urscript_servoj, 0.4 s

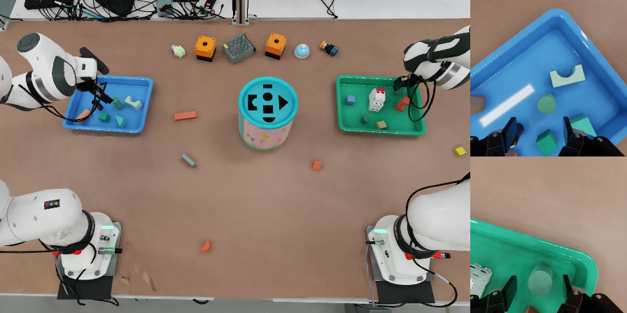R joints -10 23 -2 -127 20 159 -42, 582 -647 53, 20 5 -98, 23 -97 0, 61. L joints 14 5 -13 -144 -15 158 57, 505 535 102, 15 -12 -98, -67 -75 -2, 62. Camera -98 3 1024, 36 2 -93, 1 -100 -2
servoj([-0.1707, 0.4010, -0.0371, -2.2135, 0.3417, 2.7817, -0.7412]) # right
rq_move(80) # right
servoj([0.2451, 0.0932, -0.2277, -2.5208, -0.2569, 2.7575, 0.9863]) # left
rq_move(78) # left

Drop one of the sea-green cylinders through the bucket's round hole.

servoj([-0.1778, 0.4144, -0.0298, -2.1969, 0.3463, 2.7826, -0.7528]) # right
rq_move(192) # right
servoj([0.2571, 0.0688, -0.2466, -2.5314, -0.2963, 2.7420, 1.0027]) # left
rq_move(80) # left
